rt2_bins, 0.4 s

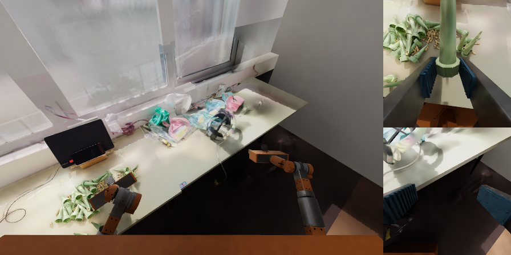R 605 -389 98, 75 0 -67, -1 -100 -1, 88. L 366 336 155, 43 37 -83, 67 -74 2, 30. Base. Camera 59 -1 841, 71 0 -71, 0 -100 0

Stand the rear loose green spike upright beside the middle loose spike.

0 128 128 128 128 128 128 0 92 102 86 189 64 103 204 128 128 128
